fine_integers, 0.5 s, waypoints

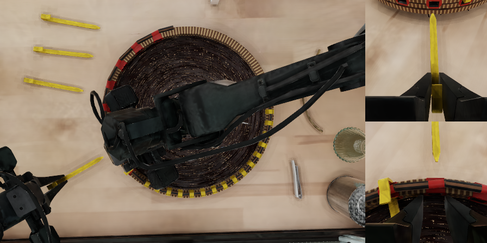R -173 98 42, -28 55 -79, 89 46 0, 20. L -234 219 53, 29 -57 -77, -89 -46 1, 7. Camera -127 -4 701, 0 -1 -100, -2 -100 1
-17308,9759,4237,-13220,-21688,-4584,2009,-23409,21915,5293,22751,-13800,8129,658

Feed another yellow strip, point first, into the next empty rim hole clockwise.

-17294,9763,4185,-13229,-21684,-4581,2114,-23040,21064,4985,22721,-13781,8140,0
